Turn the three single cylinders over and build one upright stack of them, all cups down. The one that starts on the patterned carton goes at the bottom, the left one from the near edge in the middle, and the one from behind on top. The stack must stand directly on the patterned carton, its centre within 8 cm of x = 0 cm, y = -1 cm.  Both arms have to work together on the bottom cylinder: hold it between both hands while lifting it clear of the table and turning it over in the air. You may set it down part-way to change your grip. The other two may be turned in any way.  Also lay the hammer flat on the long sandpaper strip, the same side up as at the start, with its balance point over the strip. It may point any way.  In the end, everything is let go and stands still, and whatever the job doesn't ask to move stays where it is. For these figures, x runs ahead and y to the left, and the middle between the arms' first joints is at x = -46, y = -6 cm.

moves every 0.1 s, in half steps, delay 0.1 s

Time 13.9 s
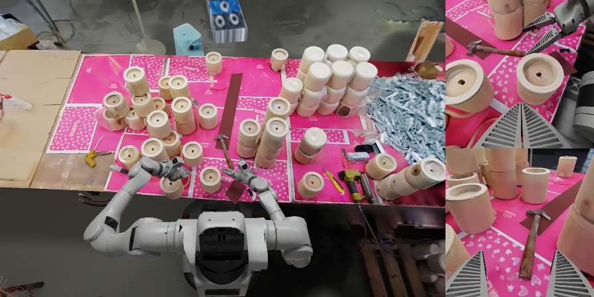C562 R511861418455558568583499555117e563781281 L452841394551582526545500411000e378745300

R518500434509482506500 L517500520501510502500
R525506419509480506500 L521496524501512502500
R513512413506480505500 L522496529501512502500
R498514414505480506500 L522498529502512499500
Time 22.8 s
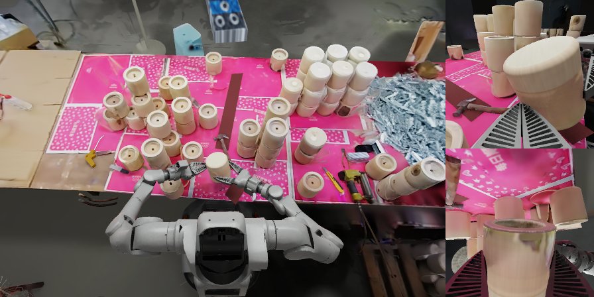C562 R495831399420528554443495418114e593770280 L480840406585536539542500409000e391759307

R490486500507496500500 L517488492
R492488499 L517490492
R492488499 L516490491
R492488499 L516490491
R490488497 L516490491
R490488497 L516490491
R492488499 L516490491
R491510502500498500500 L514500495496502505500
R491532504499498496500 L512512499494502512500
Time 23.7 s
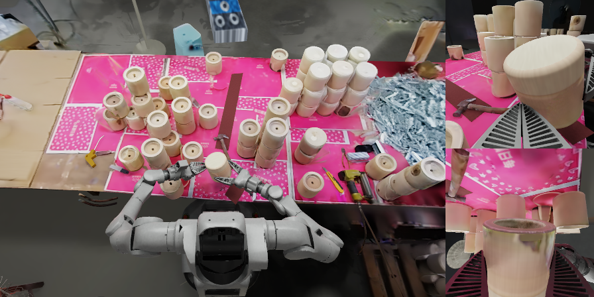C562 R495831399420527554445502417114e593771281 L480840406584537539542500409000e391759307

R494554505498498494500 L513528500494502515500
R496566505497498492500 L515534504494502515500
R495540504 L517516502496502508500
R494538505500498497500 L516516505496502508500
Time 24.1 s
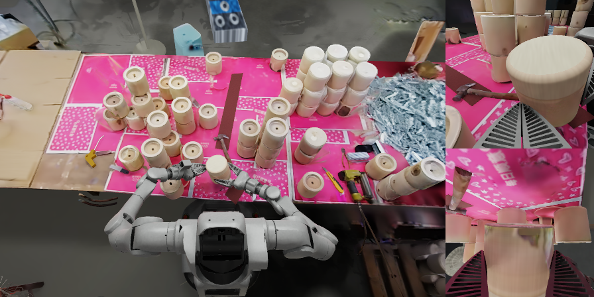C562 R496842400421532553445503416114e589773284 L479849407579549537542500409000e390758309

R492556503499498496500 L517534502496500511500
R492542503 L518520504498500507500
R492536503499498496500e490506523 L520520503495502506500
R491542502e489504526 L520528500494502509500
